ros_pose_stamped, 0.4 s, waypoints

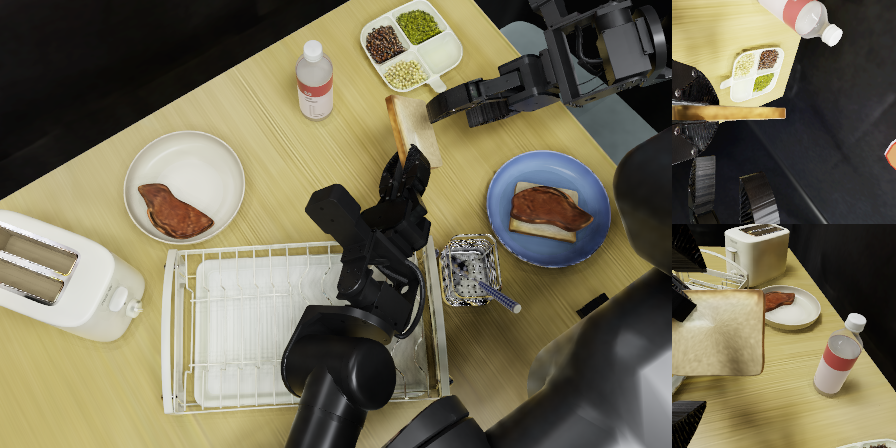R 360 -94 258, 37 64 -67, -11 -69 -72, 105. L 343 -27 242, 62 -71 -33, -37 -64 67, 9. Camera 107 256 1056, 25 -17 -95, -56 -83 0
right_pose: {position: {x: 0.3598, y: -0.0939, z: 0.2580}, orientation: {x: -0.906, y: 0.122, z: -0.154, w: 0.375}}
right_gripper: {position: 0.1052}
left_pose: {position: {x: 0.3431, y: -0.0274, z: 0.2423}, orientation: {x: 0.816, y: -0.023, z: 0.393, w: 0.424}}
left_gripper: {position: 0.0094}

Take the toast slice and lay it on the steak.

right_pose: {position: {x: 0.3853, y: -0.0516, z: 0.2206}, orientation: {x: -0.905, y: 0.122, z: -0.153, w: 0.377}}
right_gripper: {position: 0.1048}
left_gripper: {position: 0.0085}
